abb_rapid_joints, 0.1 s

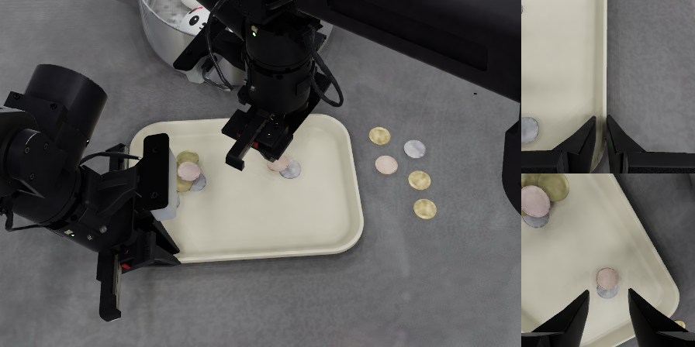R joints 38 137 121 -72 2 -18, 376 -21 45, 3 -2 -100, 82 -58 3, 33. L joints -23 99 52 -29 28 64, 268 97 22, -1 -53 -85, -100 1 1, 9. Camera -33 31 620, 54 -4 -84, -8 -100 0
T_ROB_R: MoveAbsJ [38.3,136.7,121.1,-72.3,2.0,-17.7], vmax, fine, tool0;
T_ROB_R: g_MoveTo 33.3;
T_ROB_L: MoveAbsJ [-22.9,98.8,52.1,-28.6,28.3,64.4], vmax, fine, tool0;
T_ROB_L: g_MoveTo 8.7;

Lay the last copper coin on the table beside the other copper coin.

T_ROB_R: MoveAbsJ [38.3,137.0,117.4,-67.9,1.8,-17.6], vmax, fine, tool0;
T_ROB_R: g_MoveTo 32.2;
T_ROB_L: g_MoveTo 1.8;
